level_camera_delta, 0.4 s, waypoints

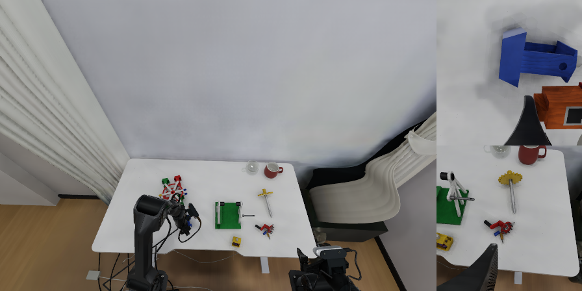R 366 757 154, -5 66 75, 100 -2 9, 100. L -165 1045 325, 2 100 -2, 57 -2 -82, 52. Camera 1103, 2 75 66, 100 -2 0

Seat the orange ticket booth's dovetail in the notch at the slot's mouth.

R500500500500500500500 L498497497498500500460
